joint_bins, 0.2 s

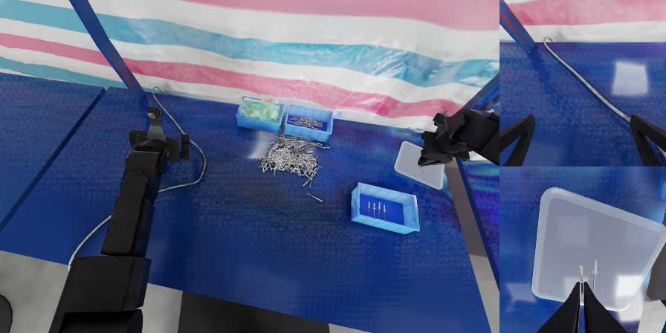R joints -43 51 63 -55 -81 -16 63, 555 -489 32, 1 0 -100, -28 -96 -1, 4. L joints 7 -7 -1 86 0 -1 -34, 616 252 77, 85 5 -52, -1 -99 -13, 99. Torso joints 40. Base. Camera 221 23 584, 50 -1 -86, -1 -100 1

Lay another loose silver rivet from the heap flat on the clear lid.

130 127 128 131 128 128 128 0 128 128 128 128 128 128 128 253 128 128 128 128
